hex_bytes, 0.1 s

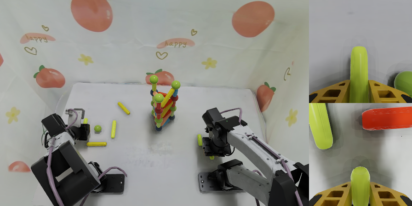R 231 792 237, 1 100 -4, 100 -2 -4, 17. L -337 792 358, 4 77 64, 100 -2 -4, 17. Camera 829, -1 85 52, 100 1 0

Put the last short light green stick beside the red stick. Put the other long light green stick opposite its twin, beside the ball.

8167FC80E7FF81E7FBE008027F081881281680CE00
